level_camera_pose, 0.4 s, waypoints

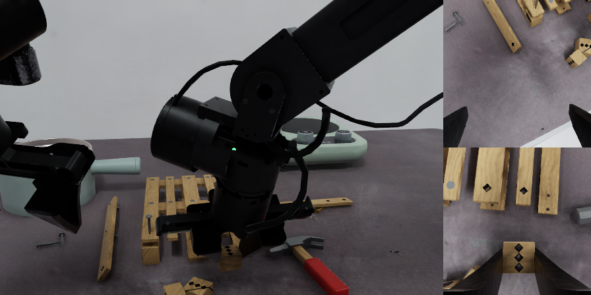R 10 276 449, -10 88 47, 98 0 22, 27. L -174 176 350, 15 87 47, 95 0 -31, 88. Camera 315, 0 30 95, 100 0 0
R502569362490588547598500522027 L456544338515587547595500469088

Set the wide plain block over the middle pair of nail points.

R506572363493587549599500514016
